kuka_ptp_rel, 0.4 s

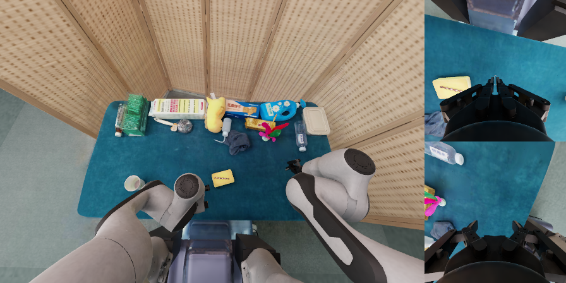R joints 4 -18 -18 -156 -9 139 18, 376 -342 171, 0 0 -100, -94 -34 0, 85. L joints -12 -7 -21 -167 -5 162 91, 295 78 72, 2 0 -100, -28 96 0, 7. Camera 253 2 853, 37 3 -93, 9 -100 0

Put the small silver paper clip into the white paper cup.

R: GRIP(84.9)
L: PTP_REL {A1 -0.03, A2 0.26, A3 0.07, A4 0.08, A5 0.18, A6 0.13, A7 -0.12}
L: GRIP(0.0)
